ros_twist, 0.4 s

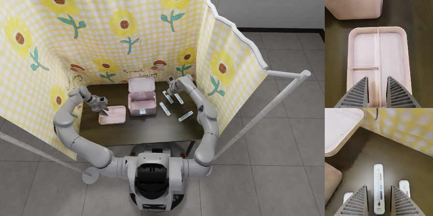R 695 -86 96, 36 21 -91, 53 -85 1, 48. L 511 415 70, 3 -27 -96, -100 -9 -1, 39. Camera -155 -40 1425, 47 0 -88, 2 -100 1

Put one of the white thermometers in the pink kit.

right_twist: {linear: {x: 0.001, y: -0.001, z: -0.003}, angular: {x: -0.02, y: 0.01, z: 0.02}}
right_gripper: {position: 0.049}
left_twist: {linear: {x: -0.006, y: 0.009, z: 0.021}, angular: {x: 0.00, y: 0.01, z: 0.00}}
left_gripper: {position: 0.040}
